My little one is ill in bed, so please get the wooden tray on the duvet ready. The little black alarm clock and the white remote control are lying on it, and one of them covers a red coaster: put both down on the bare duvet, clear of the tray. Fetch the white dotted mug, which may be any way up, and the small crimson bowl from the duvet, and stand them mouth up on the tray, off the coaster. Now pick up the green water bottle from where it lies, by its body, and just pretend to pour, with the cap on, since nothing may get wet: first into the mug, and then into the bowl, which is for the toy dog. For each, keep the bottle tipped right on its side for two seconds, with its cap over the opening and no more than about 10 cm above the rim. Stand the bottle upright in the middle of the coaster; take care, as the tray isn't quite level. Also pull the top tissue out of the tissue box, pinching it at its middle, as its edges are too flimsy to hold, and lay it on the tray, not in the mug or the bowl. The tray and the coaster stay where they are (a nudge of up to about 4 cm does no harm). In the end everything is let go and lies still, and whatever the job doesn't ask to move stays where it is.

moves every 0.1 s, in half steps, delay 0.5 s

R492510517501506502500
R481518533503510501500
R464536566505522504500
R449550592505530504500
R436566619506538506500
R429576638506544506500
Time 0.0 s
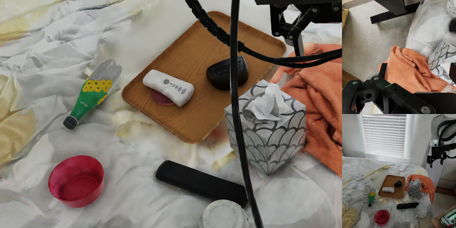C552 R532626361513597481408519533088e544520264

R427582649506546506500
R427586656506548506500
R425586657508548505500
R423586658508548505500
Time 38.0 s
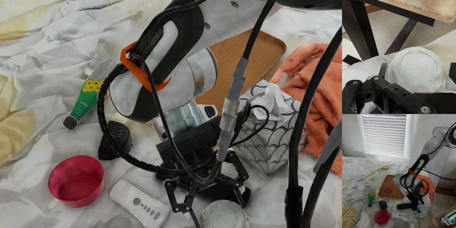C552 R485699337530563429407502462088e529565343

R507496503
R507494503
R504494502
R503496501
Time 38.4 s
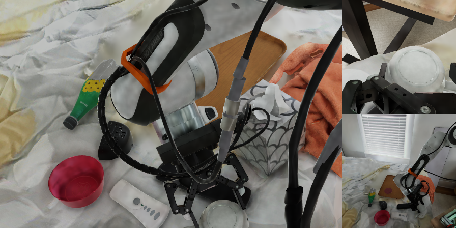C552 R484701336530564429407501462088e529564343

hold
hold
hold
R497502499
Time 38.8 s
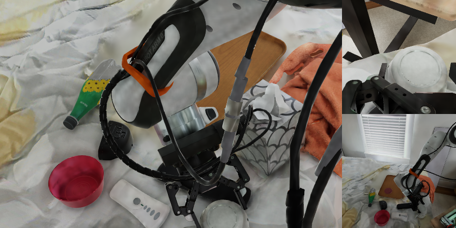C552 R485700336530565431408502461088e530563343

R496502500
R496502500
R496502500
R496502500
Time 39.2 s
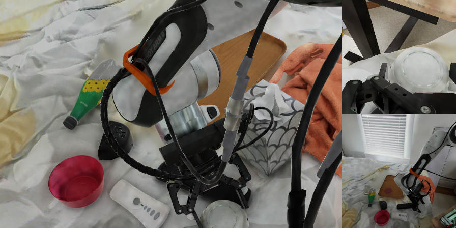C552 R486700336530566431408502461088e530563342

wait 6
R498502501497502499460
R498502501499502498460
R500502500499500498460
R502500499499500498460
R502500499499500498460
R502500499499500498460
hold
hold
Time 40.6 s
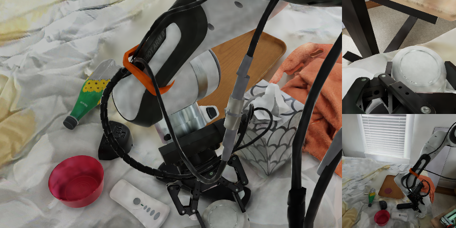C552 R485700337530565431408501462075e530563343

hold
hold
R501478497
R499458498
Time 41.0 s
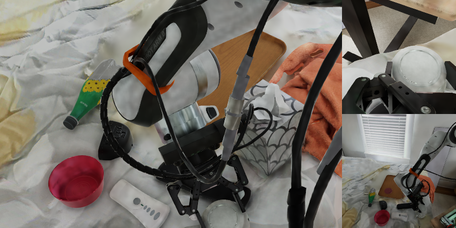C552 R485700337530565430408501462075e530563343

R499414503502502499490
R499374506
R499330517509508499490
R500302522513512499490
R504288521519514497490
R508288521523514495490
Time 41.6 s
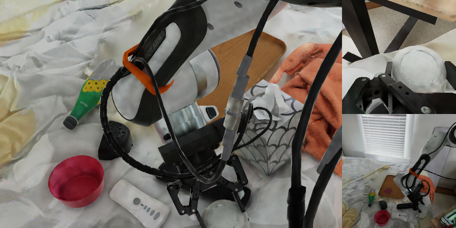C552 R485699336530565430408501461075e531561342

R508296528529518493490
R508306535533522493490
R503344557544528491490
R501380575554534487490
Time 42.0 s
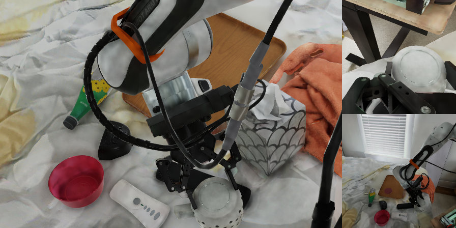C552 R483678342528567432407502464075e534551335

R497424588557538485490
R494460601560540483490
R494482613563538479490
R490490618563538476490
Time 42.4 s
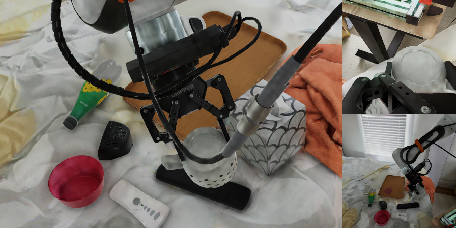C552 R483654350526575439405509471075e537537323

R486490618561538473490
R481488619560538471490
R477488619559536469490
R475490620558536468490
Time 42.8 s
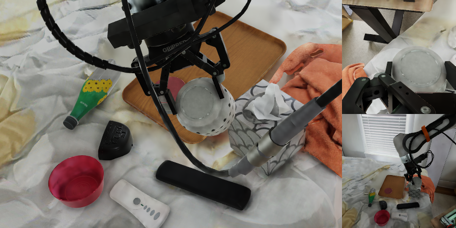C552 R482644366524589460403524496075e538531313

R474494619554536466490
R475494616552538462490
R477522612548538460490
R477550612546536461490
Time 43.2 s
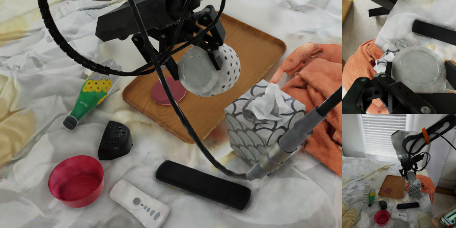C552 R483643381532593480408535519075e535532314

R478598595538530466490
R480632580528524473490
R483652563520518480490
R486658552514512484490
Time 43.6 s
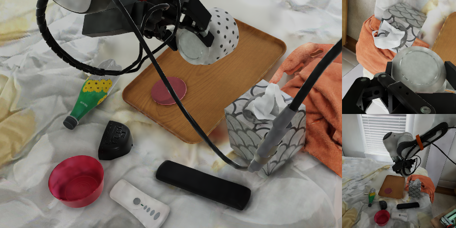C552 R481644400549587500424543549075e527540322

R484656549511508488490
R481654548511506491490
R477636546510504494490
R476618541511502495490
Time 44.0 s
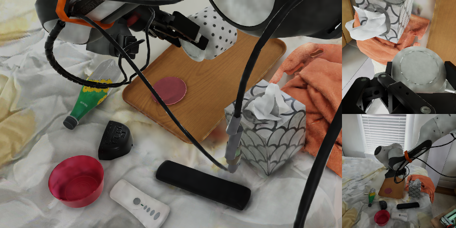C552 R480663411562578506438544565075e516557331

R476588537510500496490
R477562531509500499490
R477534527507498500490
R478514521506498501490
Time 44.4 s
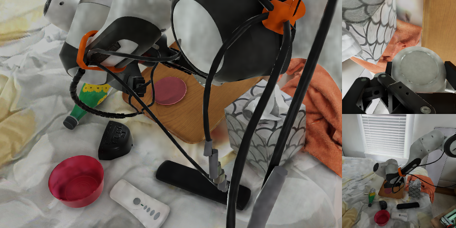C552 R481686414567574505444546569075e509574337

R480498517
R484488515
R486484511
R488482510
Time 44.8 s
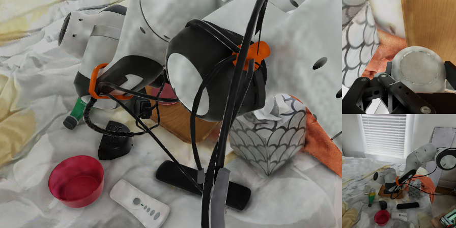C552 R480704417568573505446546571075e505591339

R488482508
R489484505
R494488502
R497492499
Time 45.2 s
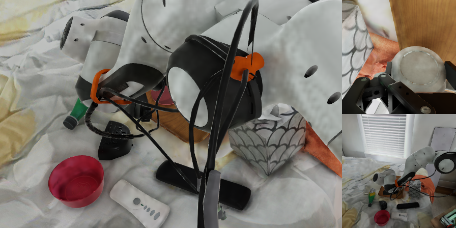C552 R480706418568573505446544572075e504595339

R503496498
R505496497
R505496497
R502498496
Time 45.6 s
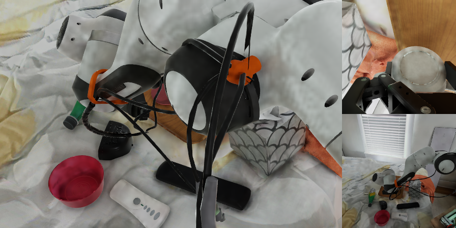C552 R478704420568573508446543572075e504595339

R501498494
R501498494
R501498494
R501498494
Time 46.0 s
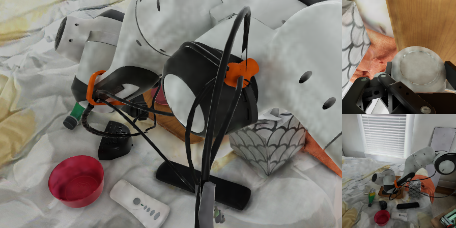C552 R478704420568572508445543571075e503595338

R502500496
R504500495
R505500497
hold
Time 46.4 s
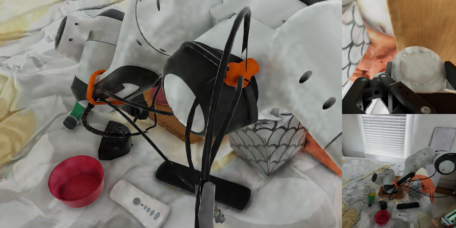C552 R478703420568573508445544571075e503595339

hold
hold
hold
R497502499
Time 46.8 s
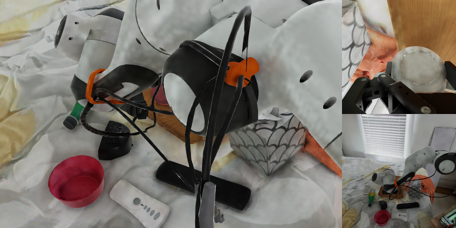C552 R478703420568573508445544571075e503594339

R497502499
R498508501
R500514504502502499490
R499516506
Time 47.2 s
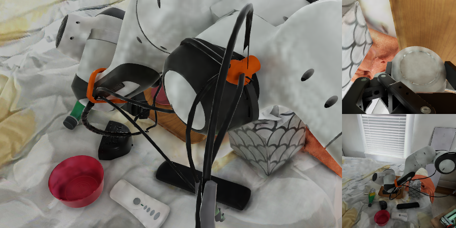C552 R479703419568573507445544571075e503594339

R500520507
R501526509503502498490
R502528511
R501530513
R500532514505502497490
R498530515506502498490
R495530515506502498490
R495530515506502498490
R493528514506502498490
R493530514
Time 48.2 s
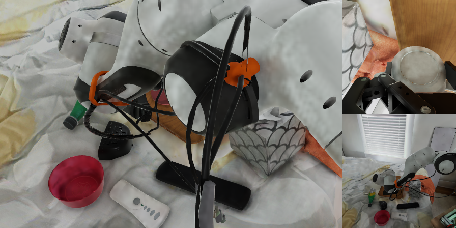C552 R480706419569572507446545571075e503595339

R493532514
R493532512
R493536512
R493542512
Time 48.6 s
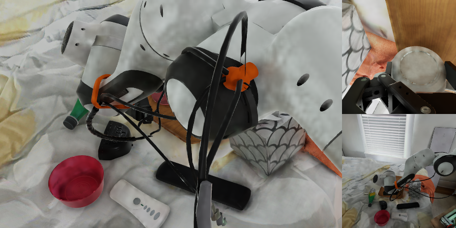C552 R480708419569572506446545571075e503598339

R493546512
R493544512
R500500500500500500490
hold
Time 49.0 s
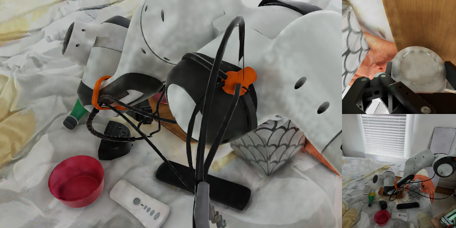C552 R480709419569572506447545572075e503600339

hold
R500506500
R503508501
R501508502
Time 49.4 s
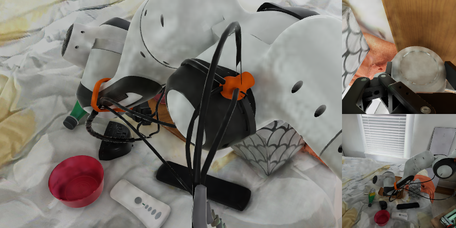C552 R480709419570571506448545572075e503601338

R501506502
R499506503
R499506503
R499506503
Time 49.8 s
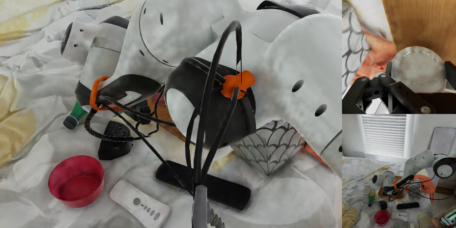C552 R480708419570571505448545572075e503600338

R499504503
R498504501
R498504501
R498504501502500499514
